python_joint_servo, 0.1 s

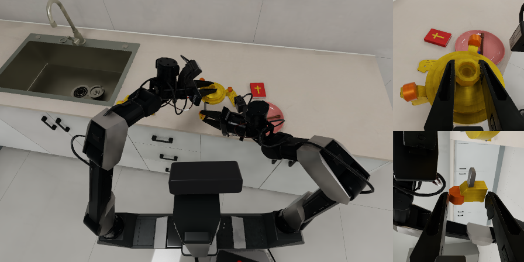R joints 37 94 -45 -38 28 80, 293 -30 189, 44 89 -14, 1 -16 -99, 38. L joints -35 119 -106 6 -32 13, 394 -59 218, 31 -91 -28, -95 -33 0, 27. Camera -115 -7 798, 50 1 -87, -2 -100 -2
right.servo_j([0.642, 1.632, -0.786, -0.668, 0.488, 1.399])
right.gripper.move(0.038)
left.servo_j([-0.617, 2.084, -1.858, 0.100, -0.561, 0.229])
left.gripper.move(0.027)

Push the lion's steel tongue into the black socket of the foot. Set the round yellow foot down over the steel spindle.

right.servo_j([0.632, 1.660, -0.801, -0.703, 0.516, 1.398])
right.gripper.move(0.000)
left.gripper.move(0.000)
